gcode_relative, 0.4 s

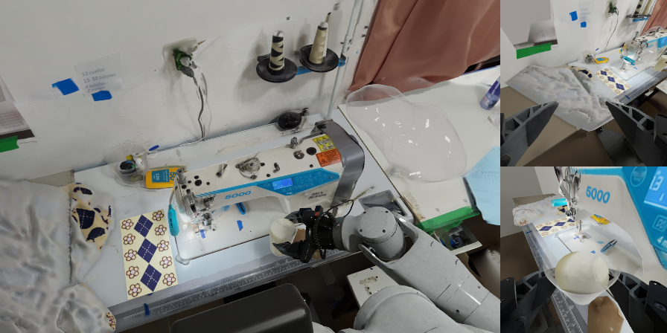R 332 -183 104, 52 64 -57, 78 -63 -1, 66. L 260 509 268, 71 -40 -59, -50 -86 -2, 79. Camera -2 9 892, 57 -18 -80, -31 -95 0

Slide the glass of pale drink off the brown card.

T1 G91 G1 X-0.6 Y23.8 Z-0.4 A0.0 B-0.1 C3.2 S49.6
